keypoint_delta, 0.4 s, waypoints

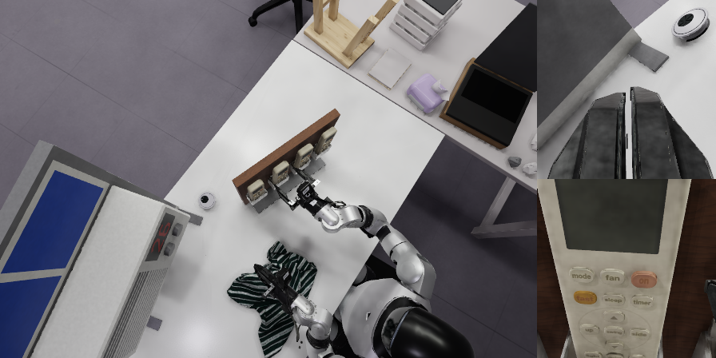R 55 852 200, -66 21 72, 73 0 68, 68. L -28 913 -47, -74 21 64, 62 59 52, 0. Camera 1089, 0 97 23, 100 0 0

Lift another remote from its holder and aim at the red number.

R476499512507499516524498510 L500500500
